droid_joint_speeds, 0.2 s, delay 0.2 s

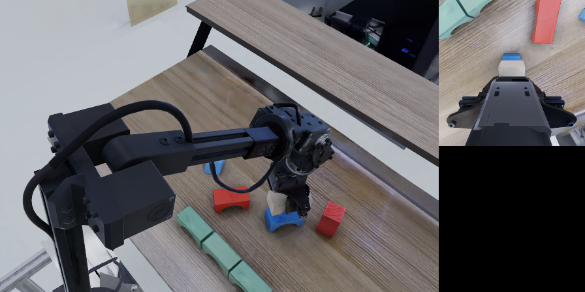R joints -10 14 16 0 61 -157, 319 -49 80, 0 0 -100, 54 84 0, 30. Camera 38 -180 589, 43 43 -79, 71 -70 0

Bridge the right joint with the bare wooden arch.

[0.00, 0.00, 0.00, 0.00, 0.00, 0.00, 1.00]
